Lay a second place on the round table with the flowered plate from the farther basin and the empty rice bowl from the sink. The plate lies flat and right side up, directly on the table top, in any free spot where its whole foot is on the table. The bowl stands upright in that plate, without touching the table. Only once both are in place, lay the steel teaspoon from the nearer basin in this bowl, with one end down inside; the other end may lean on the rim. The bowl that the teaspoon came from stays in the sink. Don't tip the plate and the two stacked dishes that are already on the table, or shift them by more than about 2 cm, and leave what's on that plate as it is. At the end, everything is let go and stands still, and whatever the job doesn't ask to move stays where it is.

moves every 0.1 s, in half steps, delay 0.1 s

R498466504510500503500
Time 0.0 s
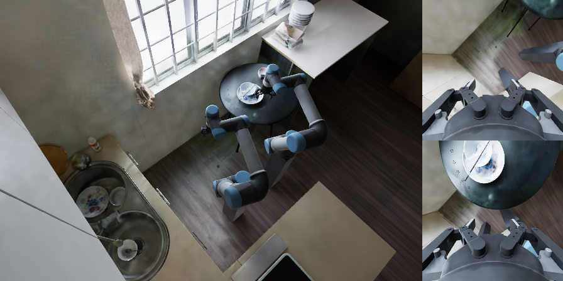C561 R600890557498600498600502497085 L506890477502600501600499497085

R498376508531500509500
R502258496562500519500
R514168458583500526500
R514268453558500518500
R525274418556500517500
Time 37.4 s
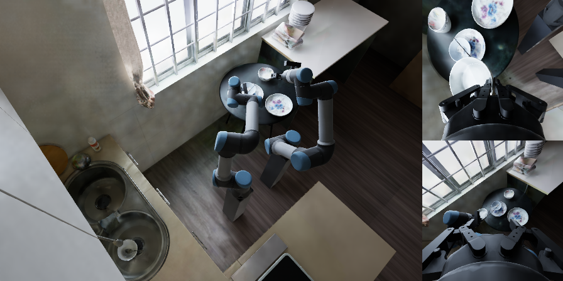C561 R606812537479575563597522506085 L562908569521595521503521402006

L778548559506596501494
L761550535507588499494
L734548515505578498494
L698542502505566498494
L650532494503548499494
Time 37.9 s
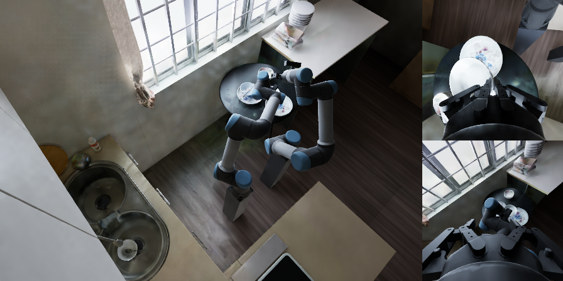C561 R606812537479575563597522506085 L616917579530595508444525421006

L595522493503530499494
L544510497500512500494
L512504499
hold
hold
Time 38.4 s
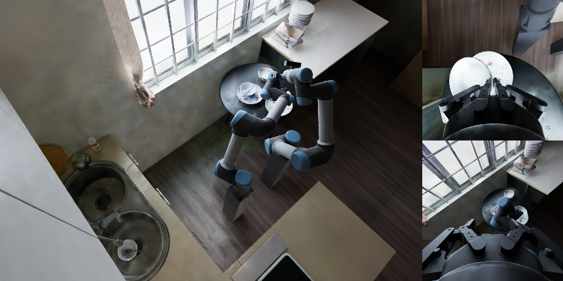C561 R606812537479575563597522506085 L636922578532595503427526436006

hold
L503528504
L506592505
L505648503
L504642497
L500580496
L501526498
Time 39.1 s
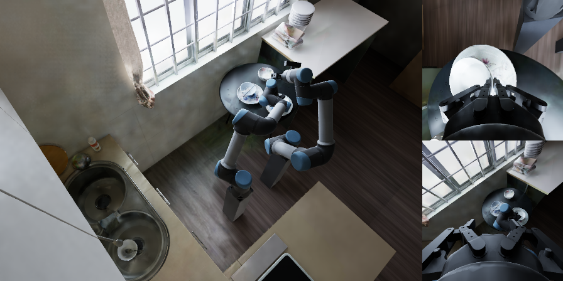C561 R606812537479575563597522506085 L637942579532595503427527436006

L501504498
L501504498
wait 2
L498508499
L498514499
L498516499500500500514
L498514499
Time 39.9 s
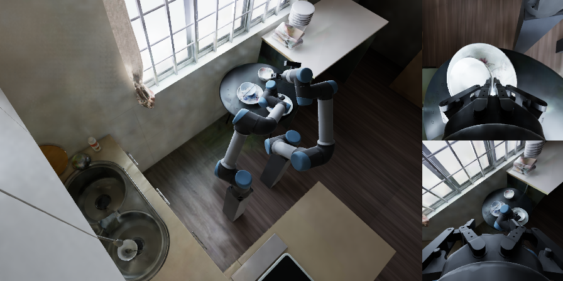C561 R606812537479575563597522506085 L637945578532595503427526436006

L498508499500500500528
L498504499499500502518
L498502499499500502514
hold
L494482499
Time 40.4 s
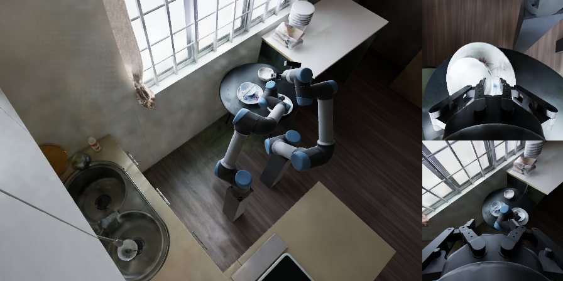C561 R606812537479575563597522506085 L637946578532595503427526436034

L489464499
L475438492
L465426489
L445414475
L435414465
